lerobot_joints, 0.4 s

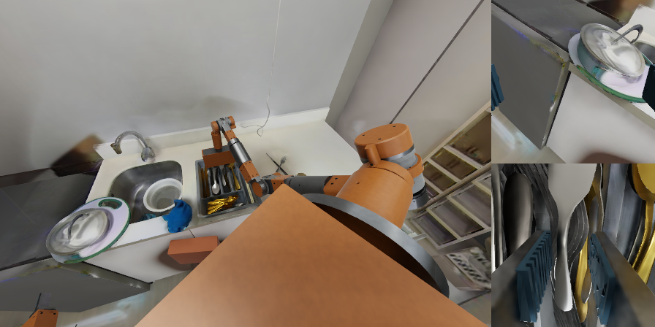R joints 138 -90 -74 -65 -12 111 14, 544 -358 61, 1 0 -100, -49 -87 0, 24. L joints -66 -94 101 -131 15 40 -24, 467 383 146, 93 -1 -36, 9 -96 27, 88. Torso joints 310. Base. Head -45 48. Camera 41 -42 755, 48 -47 -74, -71 -71 -1
{"right_j1.pos": 138.0, "right_j2.pos": -89.9, "right_j3.pos": -74.5, "right_j4.pos": -64.6, "right_j5.pos": -12.4, "right_j6.pos": 110.8, "right_j7.pos": 14.4, "right_grip.pos": 27, "left_j1.pos": -66.3, "left_j2.pos": -94.2, "left_j3.pos": 100.5, "left_j4.pos": -131.3, "left_j5.pos": 15.1, "left_j6.pos": 39.9, "left_j7.pos": -23.8, "left_grip.pos": 100, "t1.pos": 309.9, "forward.pos": 0.0, "left.pos": 0.0, "turn_left.pos": 0.0, "pan.pos": -45.0, "tilt.pos": 48.0}

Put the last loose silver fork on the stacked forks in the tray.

{"right_j1.pos": 139.6, "right_j2.pos": -89.6, "right_j3.pos": -74.4, "right_j4.pos": -69.3, "right_j5.pos": -12.9, "right_j6.pos": 117.4, "right_j7.pos": 15.0, "right_grip.pos": 25, "left_j1.pos": -66.3, "left_j2.pos": -94.2, "left_j3.pos": 100.5, "left_j4.pos": -131.3, "left_j5.pos": 15.1, "left_j6.pos": 39.9, "left_j7.pos": -23.8, "left_grip.pos": 100, "t1.pos": 309.9, "forward.pos": 0.0, "left.pos": 0.0, "turn_left.pos": 0.0, "pan.pos": -45.0, "tilt.pos": 48.0}
